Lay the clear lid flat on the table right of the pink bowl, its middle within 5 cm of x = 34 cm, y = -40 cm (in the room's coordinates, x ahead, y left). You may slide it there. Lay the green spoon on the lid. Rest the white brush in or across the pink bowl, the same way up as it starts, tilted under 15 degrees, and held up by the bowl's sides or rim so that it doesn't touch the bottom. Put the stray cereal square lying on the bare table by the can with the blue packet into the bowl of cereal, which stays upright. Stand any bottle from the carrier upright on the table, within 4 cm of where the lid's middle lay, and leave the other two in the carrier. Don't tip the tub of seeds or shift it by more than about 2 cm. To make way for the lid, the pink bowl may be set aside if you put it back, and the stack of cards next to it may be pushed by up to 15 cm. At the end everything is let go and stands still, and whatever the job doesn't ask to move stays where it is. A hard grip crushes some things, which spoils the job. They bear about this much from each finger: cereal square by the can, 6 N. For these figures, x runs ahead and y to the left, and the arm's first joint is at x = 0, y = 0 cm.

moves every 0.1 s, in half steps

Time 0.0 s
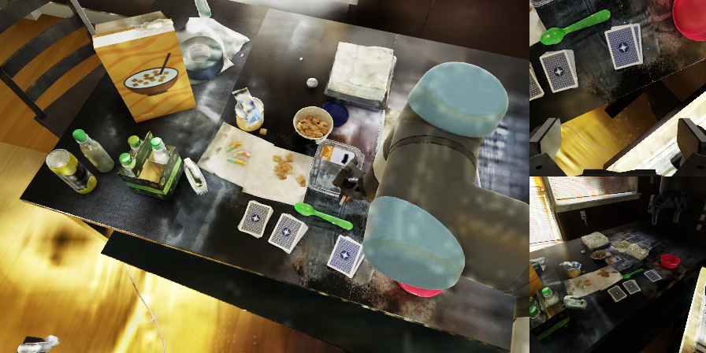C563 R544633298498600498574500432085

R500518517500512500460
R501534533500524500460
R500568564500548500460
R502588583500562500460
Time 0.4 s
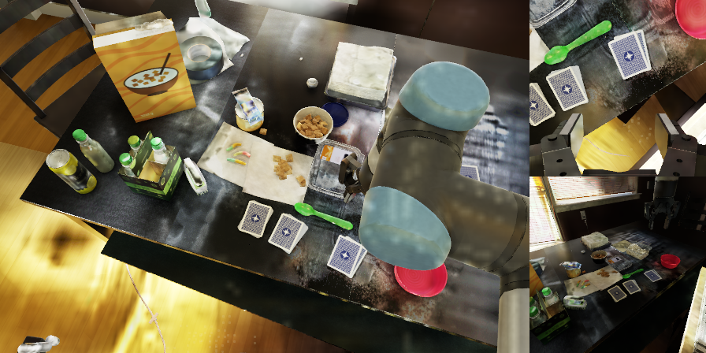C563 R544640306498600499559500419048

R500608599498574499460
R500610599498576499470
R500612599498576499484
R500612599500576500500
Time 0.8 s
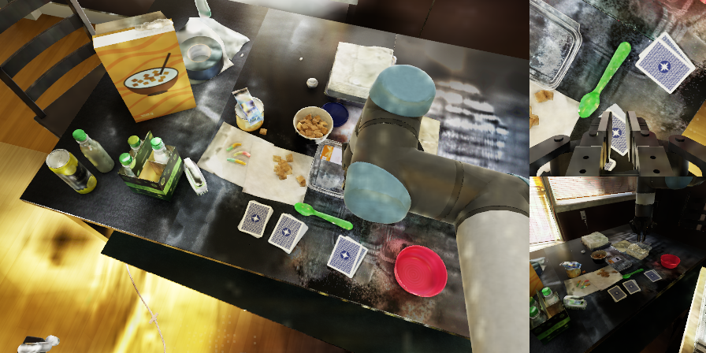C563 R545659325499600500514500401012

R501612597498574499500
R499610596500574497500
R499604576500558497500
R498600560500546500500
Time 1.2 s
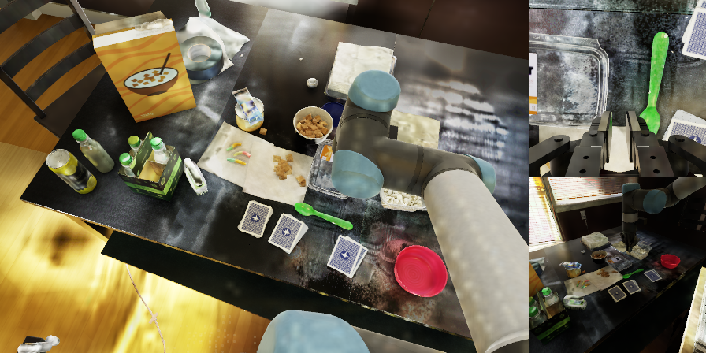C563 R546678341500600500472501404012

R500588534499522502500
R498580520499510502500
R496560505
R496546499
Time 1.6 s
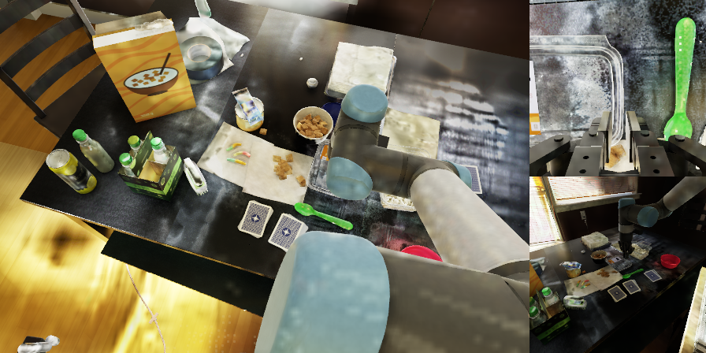C563 R546691346500600501465501406012

R498526496
R497514493
R497506493
R497506493
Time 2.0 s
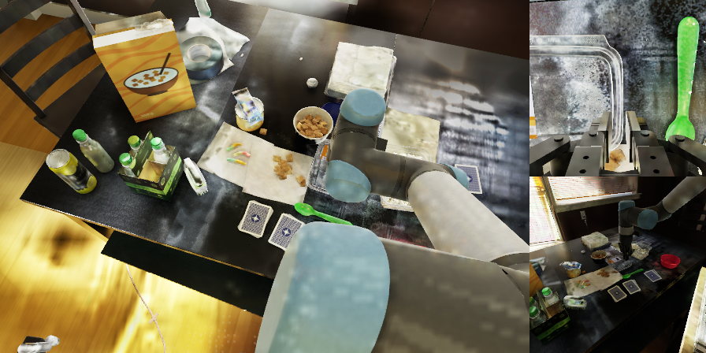C563 R546693346500600501465500406012

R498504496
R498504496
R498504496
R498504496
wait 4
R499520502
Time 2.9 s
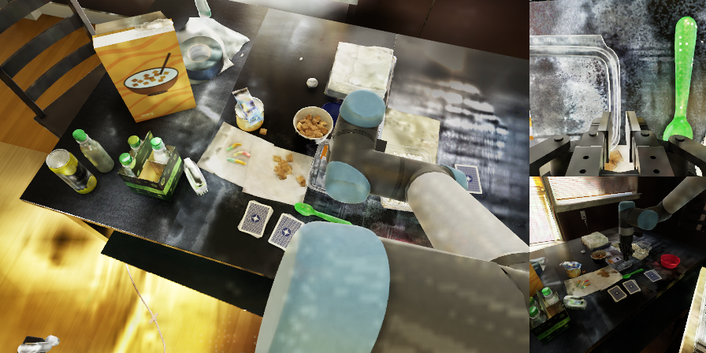C563 R546694345500600500465500406012

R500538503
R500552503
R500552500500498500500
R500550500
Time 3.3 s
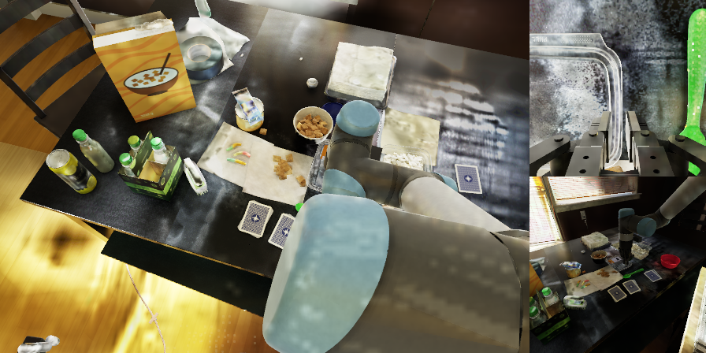C563 R546702345500600500466500406012

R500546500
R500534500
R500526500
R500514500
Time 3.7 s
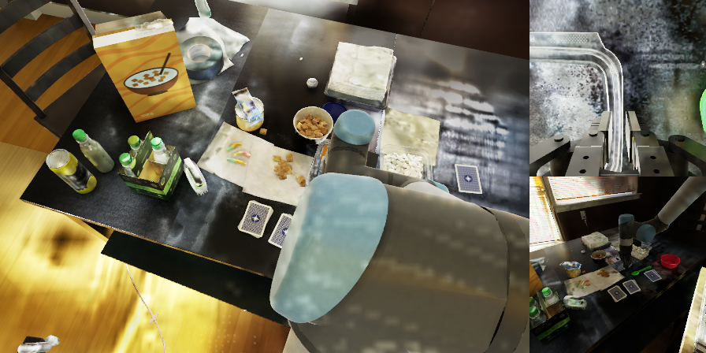C563 R546708346500600500466500406012

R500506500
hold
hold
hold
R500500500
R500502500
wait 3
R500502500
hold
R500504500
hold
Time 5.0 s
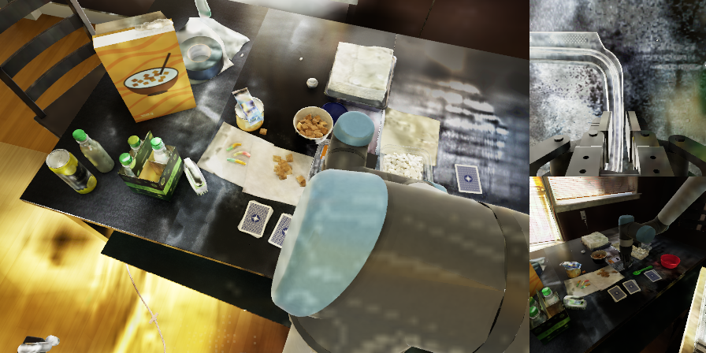C563 R546709346500600500466500406012

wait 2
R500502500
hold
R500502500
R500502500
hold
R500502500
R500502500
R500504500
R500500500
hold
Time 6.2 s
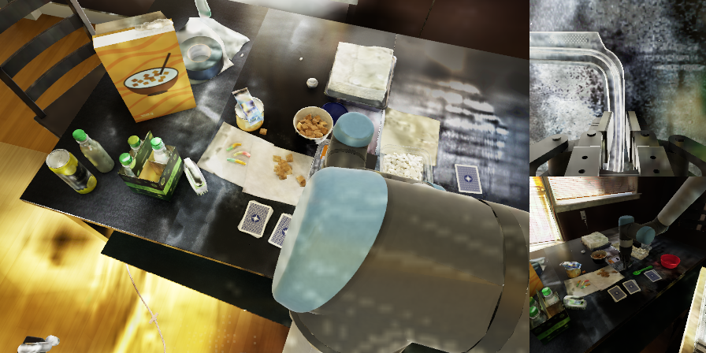C563 R546710346500600500466500406012

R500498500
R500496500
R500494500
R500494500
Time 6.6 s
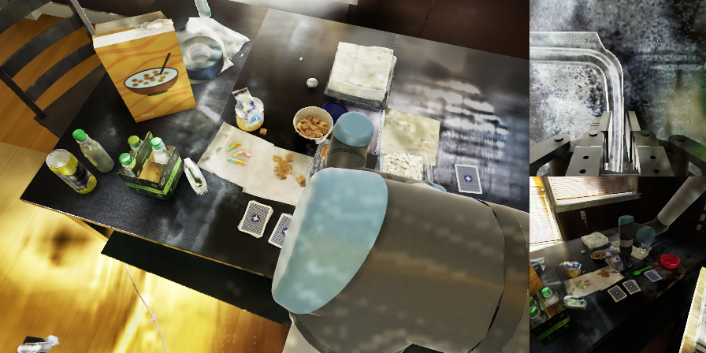C563 R546710345500600500466500406012

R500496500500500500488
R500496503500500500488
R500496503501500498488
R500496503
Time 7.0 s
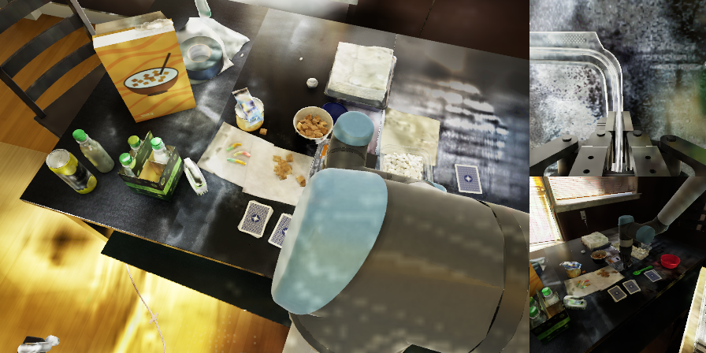C563 R545710345500600500466500406004

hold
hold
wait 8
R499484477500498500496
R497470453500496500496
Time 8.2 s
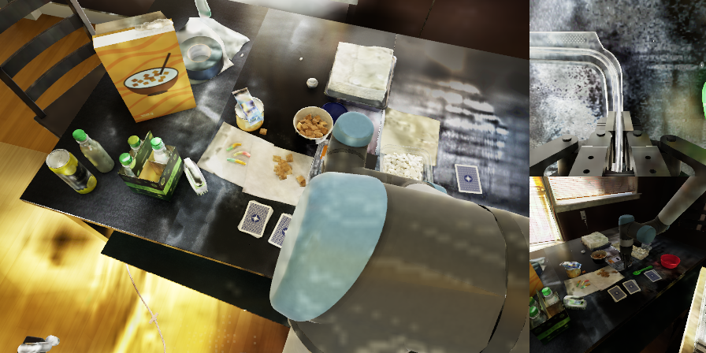C563 R545708344500600500467500406004

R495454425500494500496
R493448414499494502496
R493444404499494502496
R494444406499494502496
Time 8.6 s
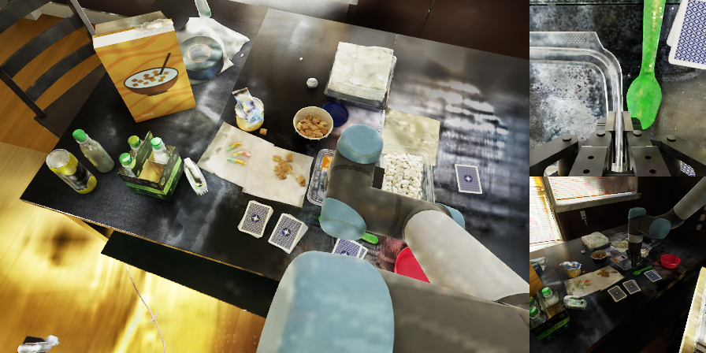C563 R544698328500600500471500404004

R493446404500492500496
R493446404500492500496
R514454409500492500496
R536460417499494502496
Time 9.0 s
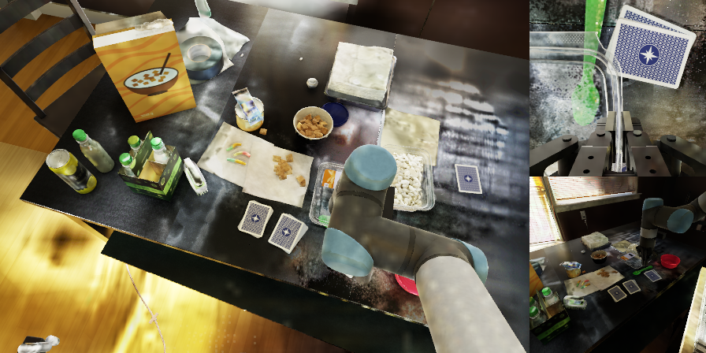C563 R545688312500600501476501403004

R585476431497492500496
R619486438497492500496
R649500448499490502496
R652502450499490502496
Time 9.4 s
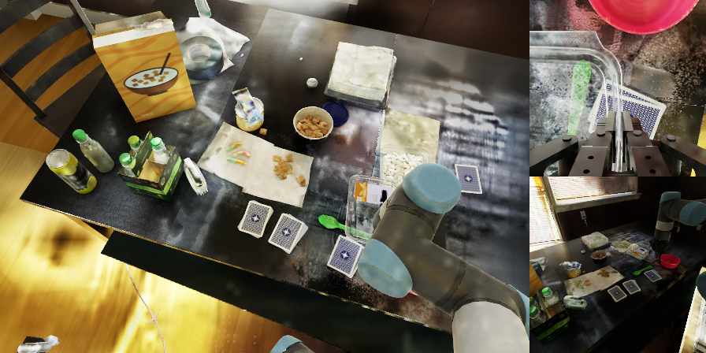C563 R567685302500600501481501402004

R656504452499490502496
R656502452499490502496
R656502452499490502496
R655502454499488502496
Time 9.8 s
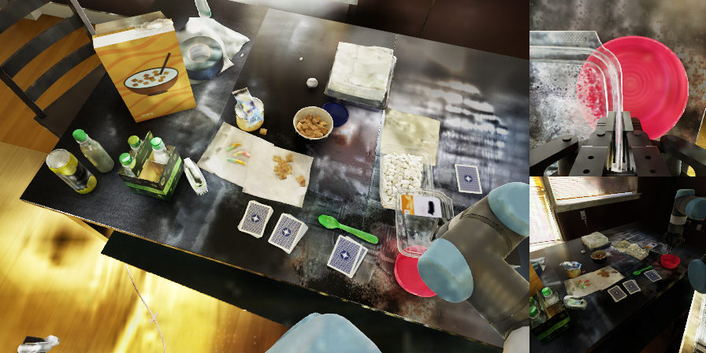C563 R595684294500600501488500401004

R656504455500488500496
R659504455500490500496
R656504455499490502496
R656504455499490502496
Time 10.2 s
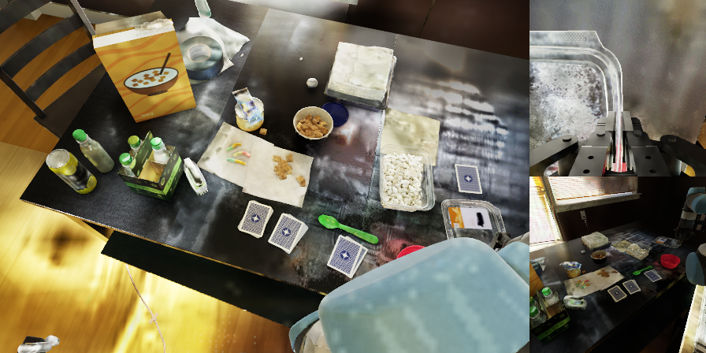C563 R624684286500600500495500400004

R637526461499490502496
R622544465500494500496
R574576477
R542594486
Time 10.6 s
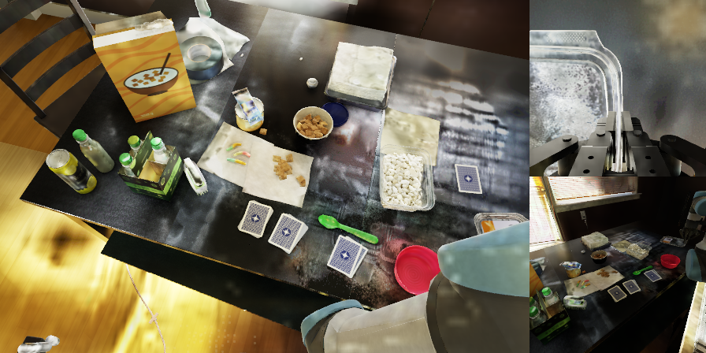C563 R644693281501600500499500400004

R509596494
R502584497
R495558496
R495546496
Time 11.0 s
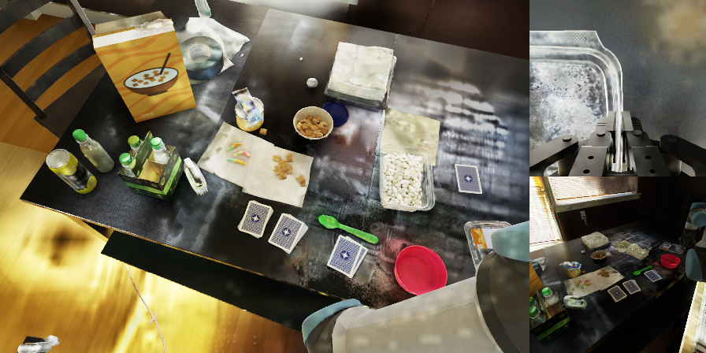C563 R645705281501600500499500400004

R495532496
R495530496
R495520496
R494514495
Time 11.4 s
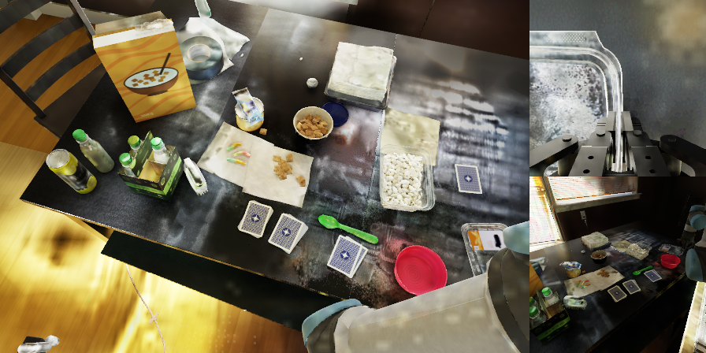C563 R645709281501600500499500400004

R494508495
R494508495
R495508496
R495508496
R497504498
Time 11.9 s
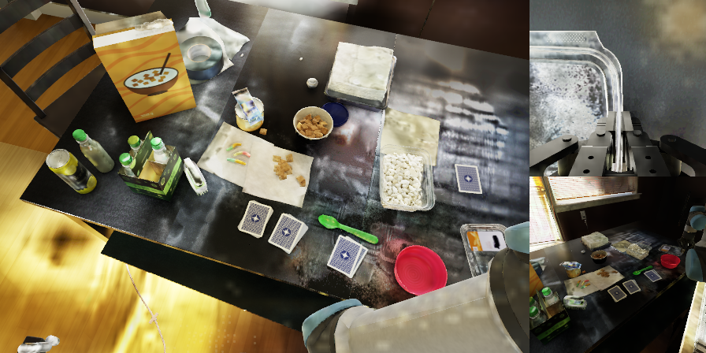C563 R645709280500600500499500400004

hold
hold
hold
R500502500499500502514
R500502500499500502510
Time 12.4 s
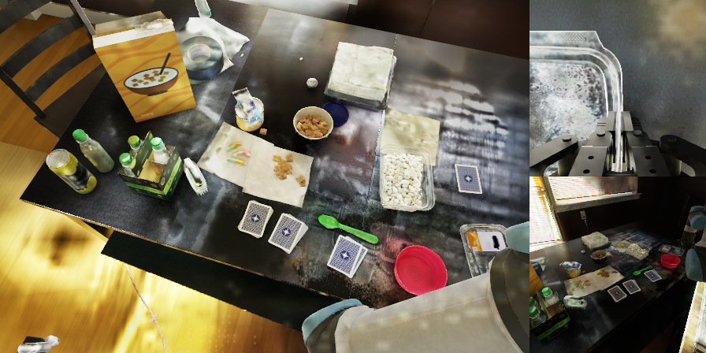C563 R645710280500600500499500400009

R500500500500500500510
hold
hold
hold
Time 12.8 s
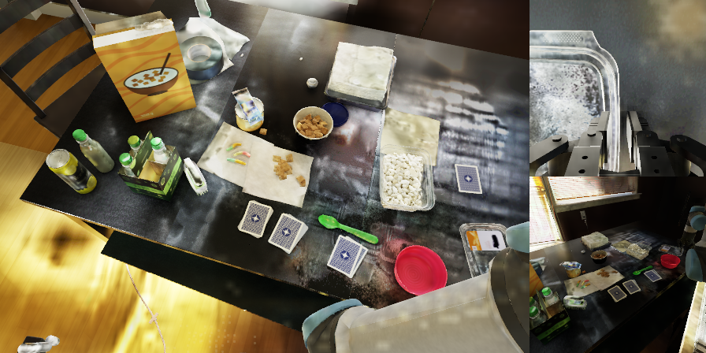C563 R644710280500600500499500400014

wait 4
R502472501500502500500
R502446501500504500500
R495402504500510500500
R488378506500512500500
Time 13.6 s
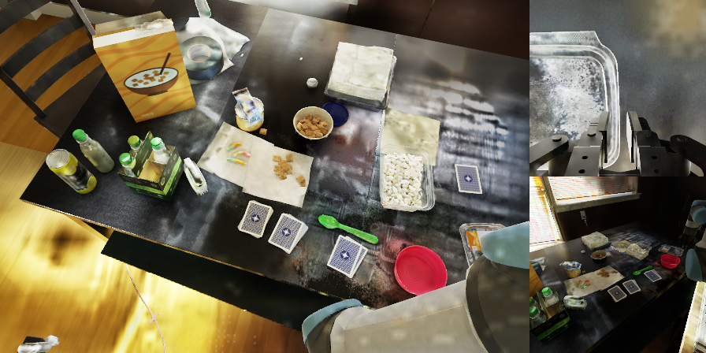C563 R644699280499600500495500400014

R454386523500514500516
R424412536501514498516
R384456554501514498515
R366478558500514500500
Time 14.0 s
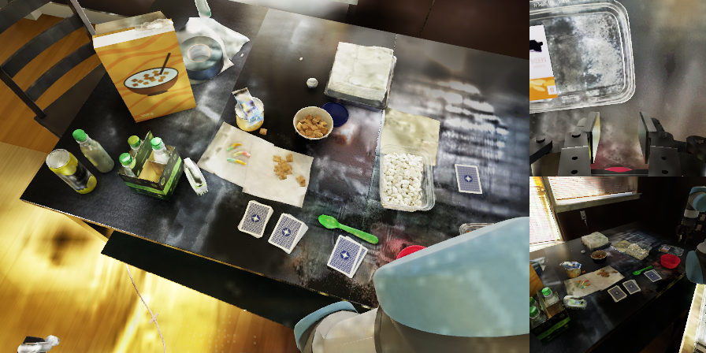C563 R629684287500600500486500401030

R351498565500516500500
R351498565500516500500
R351500565500516500500
R353500564500516500500
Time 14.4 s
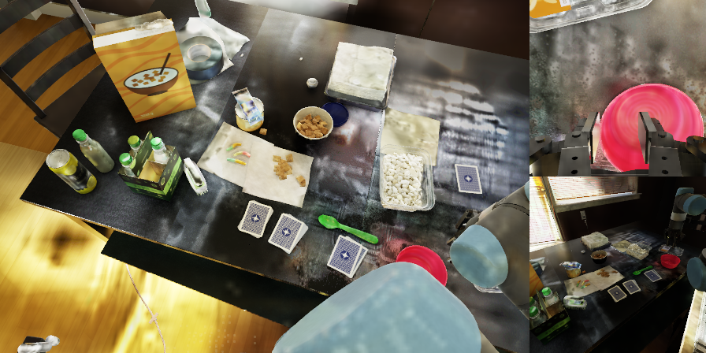C563 R602684299500600500476500403030

R353500564500516500500
R351500565500516500500
R353502564500516500500
R354504562500516500500
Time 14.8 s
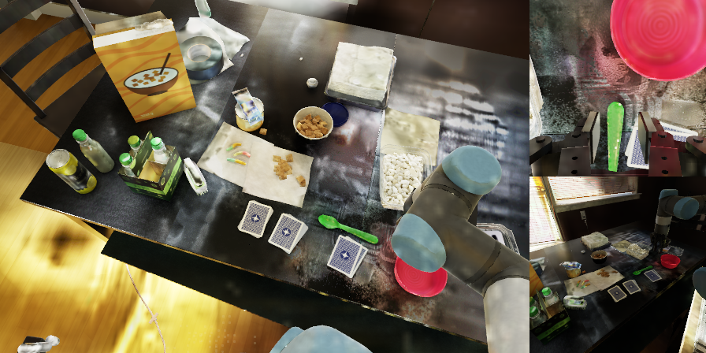C563 R575684311500600500466500406030

R376528551500512500500
R398552545500510500500
R441574527
R465578514
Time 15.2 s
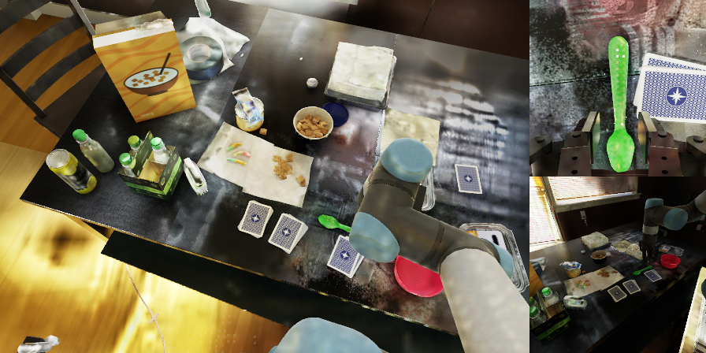C563 R559693318500600501460501408030

R489564502
R493550500
R497526498
R498514496
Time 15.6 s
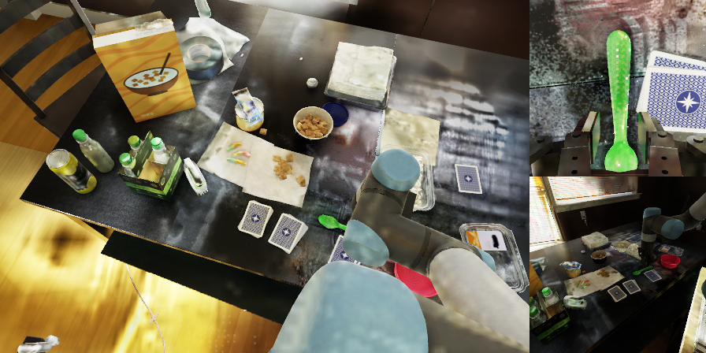C563 R558700319500600501460501408030

R498504496
R498504496
R497502498
R498502499
R498502499
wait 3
R488510506500496500492
R473518513500494500492
R476534512500496500492
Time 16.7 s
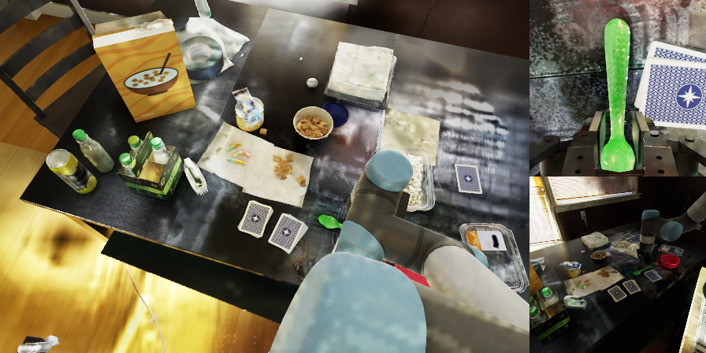C563 R555703319500600500463500407022

R487540508
R498540503
R497532500
R500518500
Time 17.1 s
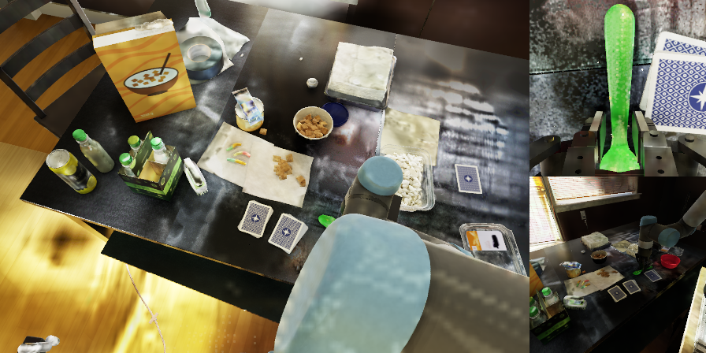C563 R554709320500600501462500407022

R498508499
R500500500
R500498500
R500498500500500500478
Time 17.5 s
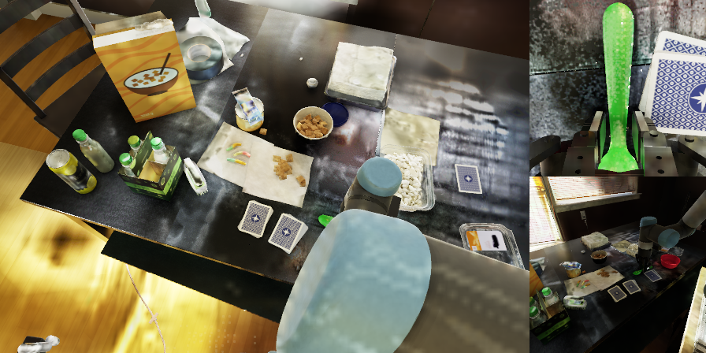C563 R554710320500600500462500407021

R500498500500500500478
R500498500500500500480
R500498500500500500487
R500498500500500500487
R502498501500500500487
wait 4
R500472500500504500490
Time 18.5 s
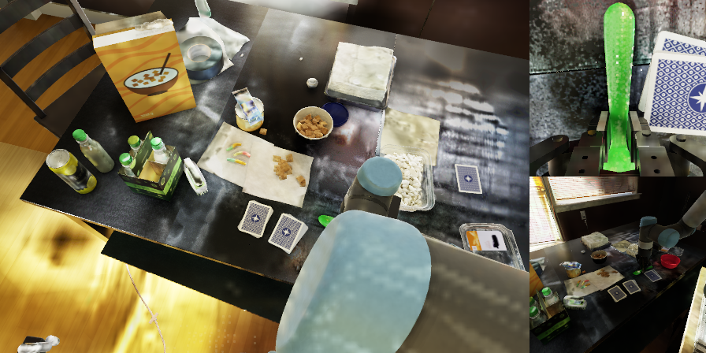C563 R554709320500600500462500407014

R500446500500510500490
R507404500500520500490
R514382501500526500490
R549388494500528500490
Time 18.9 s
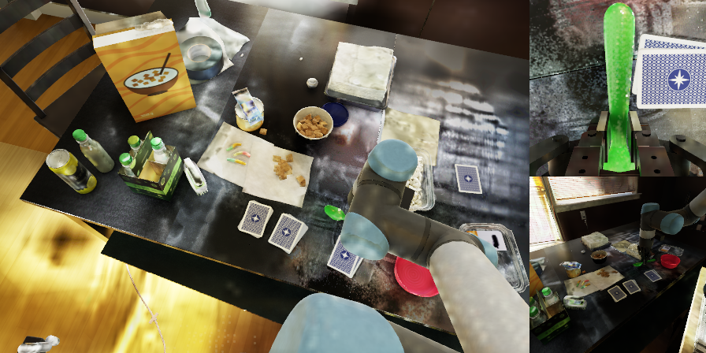C563 R556693320500600500451499413014

R578410488500526500490
R620454478500528500490
R639478475501530498490
R654498471500534500490
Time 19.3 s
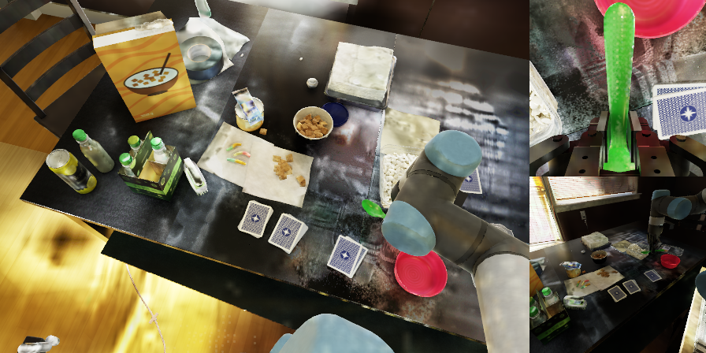C563 R577684316500600500436500423014

R656500472500532500490
R656502472500532500490
R654504471500532500490
R654504471500534500490
